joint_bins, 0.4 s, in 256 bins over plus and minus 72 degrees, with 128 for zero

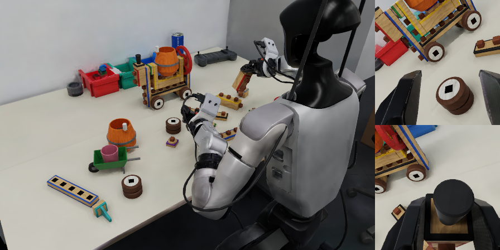R joints -36 -22 -25 -30 103 71 -74, 356 -172 175, 92 7 -40, -9 -92 -37, 31. L joints -9 40 -23 -39 -4 32 5, 324 90 122, 91 -40 -13, -40 -74 -54, 44. Camera -325 574 625, 67 -49 -57, -59 -81 0

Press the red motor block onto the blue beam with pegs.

102 149 146 162 123 108 129 0 127 122 112 143 155 123 152 140
